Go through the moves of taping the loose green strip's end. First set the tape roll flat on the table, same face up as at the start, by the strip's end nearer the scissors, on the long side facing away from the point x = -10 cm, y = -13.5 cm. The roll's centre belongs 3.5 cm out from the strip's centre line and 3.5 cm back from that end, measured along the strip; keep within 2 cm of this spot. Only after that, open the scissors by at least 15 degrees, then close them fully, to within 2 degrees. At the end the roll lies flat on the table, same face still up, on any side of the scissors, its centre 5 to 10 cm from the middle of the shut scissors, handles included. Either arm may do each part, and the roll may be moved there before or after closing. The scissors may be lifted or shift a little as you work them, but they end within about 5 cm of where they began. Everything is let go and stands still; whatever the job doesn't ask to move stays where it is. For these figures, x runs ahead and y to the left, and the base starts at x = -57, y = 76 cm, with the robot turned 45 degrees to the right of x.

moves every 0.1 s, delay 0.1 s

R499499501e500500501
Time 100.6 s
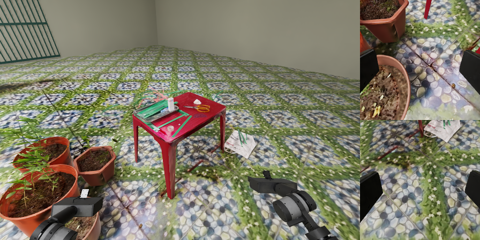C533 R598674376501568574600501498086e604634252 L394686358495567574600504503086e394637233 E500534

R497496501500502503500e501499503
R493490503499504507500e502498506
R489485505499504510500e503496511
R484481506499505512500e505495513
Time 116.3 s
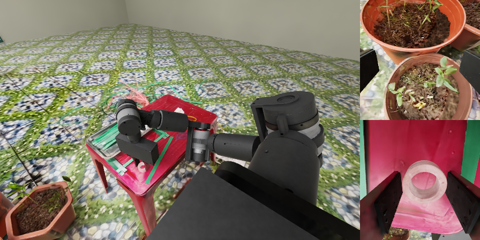C541 R466648341500600500591500458042e524601349 L342683222439567542559504581086e440634144 E448540

R500500500500500500494
R500500500500500500494
R500500500500500500494
R500494500500500500504
R500488500
R500486501
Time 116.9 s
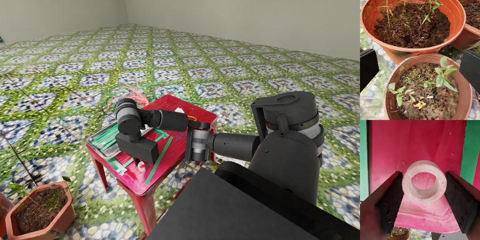C541 R465647342500600501591501458040e524600349 L342683222439567542559504581086e440634144 E448540

R500486500
R500489500e494501495
R500495500e496503494
hold
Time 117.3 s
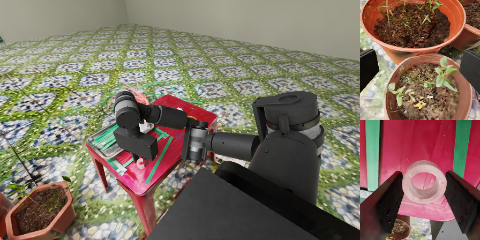C541 R465642342499600500591501458040e522599349 L342683222439567542559504581086e440634144 E448540

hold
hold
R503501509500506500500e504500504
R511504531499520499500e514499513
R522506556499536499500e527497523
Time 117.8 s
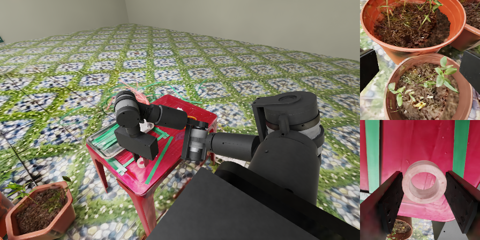C541 R466642344500600500587500451040e524599350 L342683221439567542559504581086e440634144 E448540

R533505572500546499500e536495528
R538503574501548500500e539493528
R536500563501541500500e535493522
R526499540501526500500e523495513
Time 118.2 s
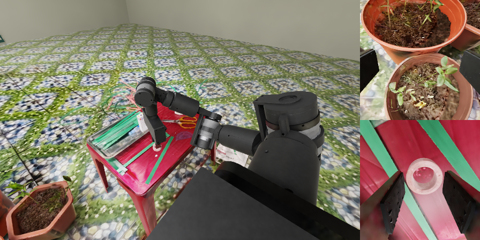C541 R480644372501600500540500408037e536597360 L342683222439567542559504581086e440634144 E448540

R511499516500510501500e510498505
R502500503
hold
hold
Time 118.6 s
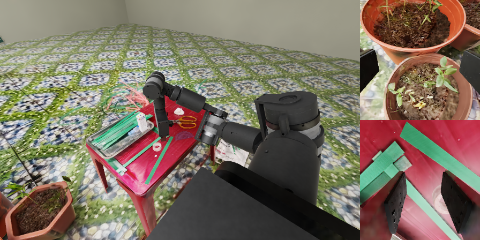C541 R485644379500600500524500403034e541596363 L342683222439567542559504581086e440634144 E448540

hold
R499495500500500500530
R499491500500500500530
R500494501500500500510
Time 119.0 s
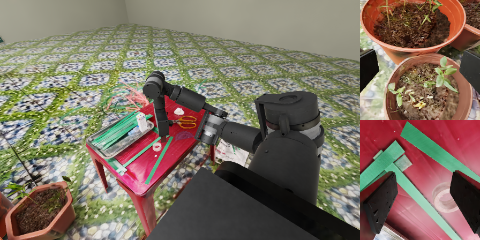C541 R484643379500600500524500403059e541596363 L342683222439567542559504581086e440634144 E448540

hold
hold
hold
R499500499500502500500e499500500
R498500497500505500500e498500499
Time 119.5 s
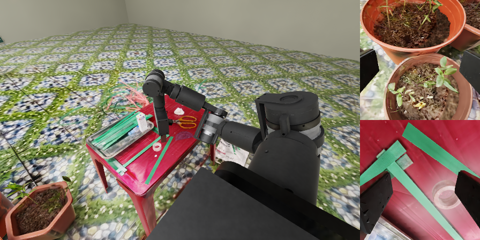C541 R484642379500600500524500403064e541595363 L342683222439567542559504581086e440634144 E448540

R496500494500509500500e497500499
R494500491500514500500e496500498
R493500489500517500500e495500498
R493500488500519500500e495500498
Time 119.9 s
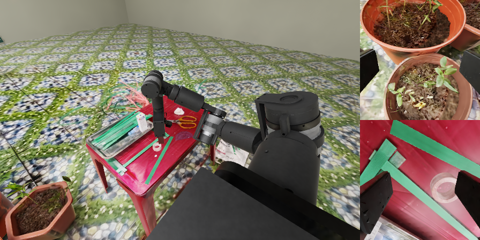C541 R482641377500600500507500400064e540595363 L342683222439567542559504581086e440634144 E448540

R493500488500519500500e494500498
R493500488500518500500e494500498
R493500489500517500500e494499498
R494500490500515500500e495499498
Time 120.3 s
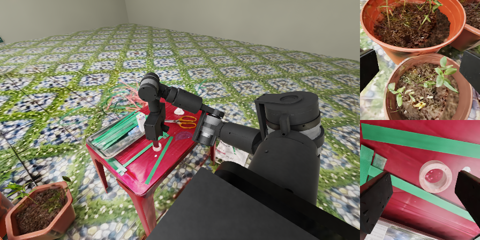C541 R480641372500600500479500402064e538596362 L342683222439567542559504581086e440634144 E448540

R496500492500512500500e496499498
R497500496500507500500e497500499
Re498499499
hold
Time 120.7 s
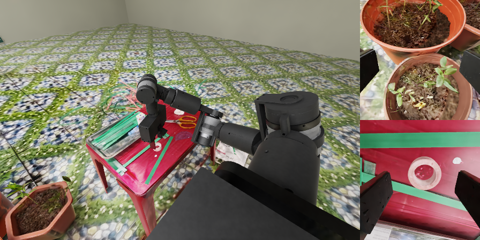C541 R478641369500600500466500406064e537596361 L342683222439567542559504581086e440634144 E448540

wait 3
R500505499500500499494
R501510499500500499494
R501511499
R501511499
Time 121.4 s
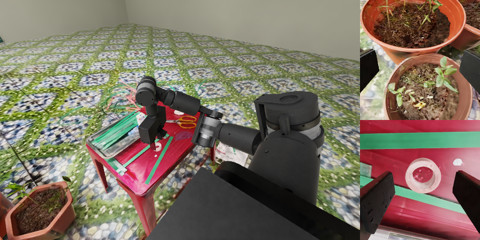C541 R478644368500600500465500406059e537596360 L342683222439567542559504581086e440634144 E448540

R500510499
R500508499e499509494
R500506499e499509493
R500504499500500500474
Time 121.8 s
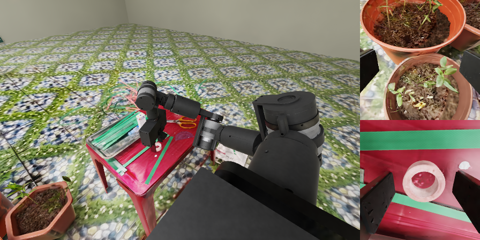C541 R478648368500600500465500406059e537599359 L342683222439567542559504581086e440634144 E448540

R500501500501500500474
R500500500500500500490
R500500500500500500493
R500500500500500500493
